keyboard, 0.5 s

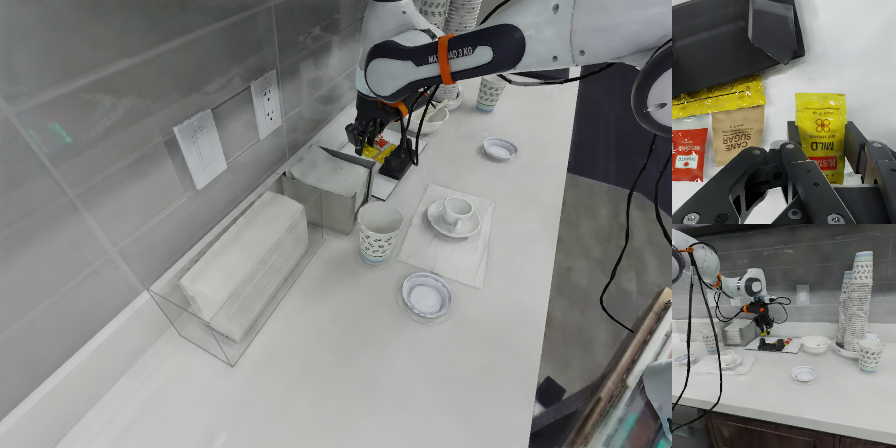R 85 507 741, -5 100 7, -74 1 -67, 36. Camera 574, 1 73 68, 100 -2 0

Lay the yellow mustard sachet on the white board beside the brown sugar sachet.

> a1 f23 w2 x36
